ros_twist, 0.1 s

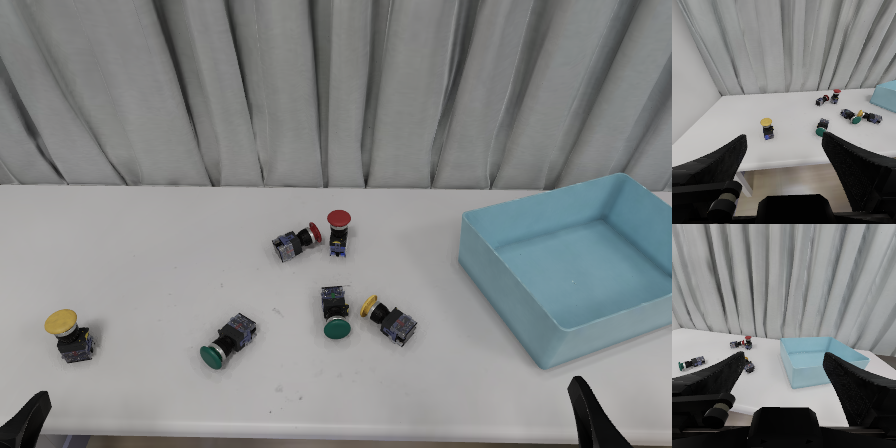R 182 -275 223, 99 12 -2, 12 -99 6, 101. L 192 277 180, 95 -7 -30, -8 -100 -2, 94. Camera -13 -28 569, 75 0 -67, -1 -100 0

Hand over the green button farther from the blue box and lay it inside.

right_twist: {linear: {x: 0.000, y: 0.000, z: 0.000}, angular: {x: 0.00, y: 0.00, z: 0.00}}
right_gripper: {position: 0.101}
left_twist: {linear: {x: 0.117, y: -0.101, z: 0.000}, angular: {x: 0.19, y: 0.90, z: -0.34}}
left_gripper: {position: 0.087}
